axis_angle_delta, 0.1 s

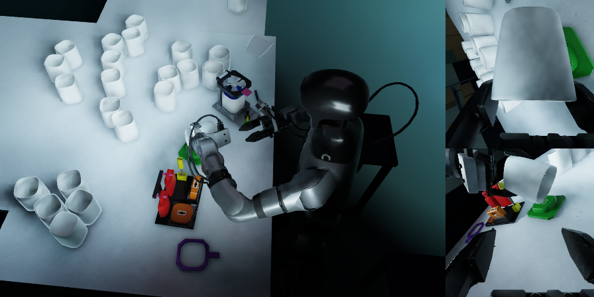R 247 -113 88, 75 64 -17, 50 -71 -50, 79. L 384 -27 115, 47 -59 -65, -40 52 -76, 73. Camera 58 608 1090, 20 -53 -83, -94 -35 0

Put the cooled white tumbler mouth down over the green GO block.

right position: 0.0 0.0 0.0; rotation: -0.97 -0.20 -0.15 0.3; gripper: 8.0
left position: 1.9 0.0 0.9; rotation: 0.86 -0.38 -0.34 22.2; gripper: 5.9
